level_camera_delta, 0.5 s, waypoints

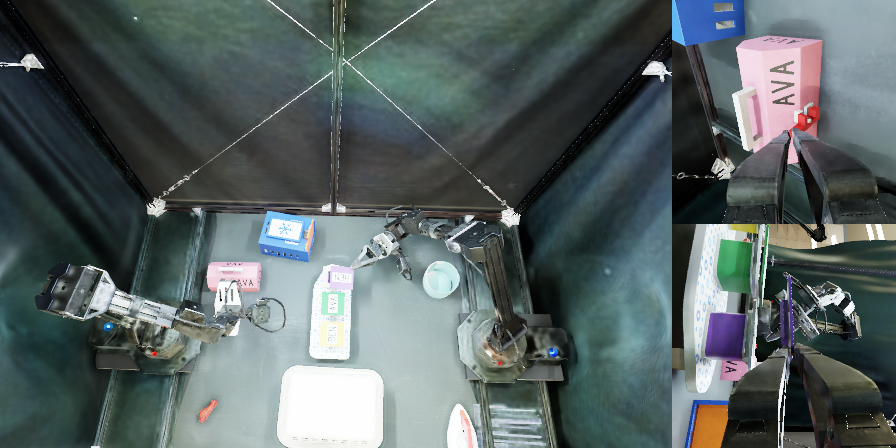R 76 1141 414, -74 -3 -67, 10 -99 -7, 2. L -265 1155 339, 0 77 64, -1 64 -77, 0. Camera 1255, 2 90 43, 100 -2 0

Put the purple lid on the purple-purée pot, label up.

R497506514490497487498 L500500500500500500500
